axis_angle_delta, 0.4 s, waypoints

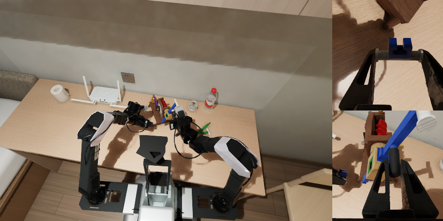R 371 -59 204, 87 35 -34, 37 -93 1, 12. L 378 83 60, 25 -59 -77, -40 -78 48, 49. Camera -130 -29 989, 56 2 -83, 5 -100 2

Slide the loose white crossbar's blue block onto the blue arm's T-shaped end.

right gripper: 0.0
left position: -0.4 -2.8 2.2; rotation: 0.02 -0.73 -0.68 40.1; gripper: 0.6
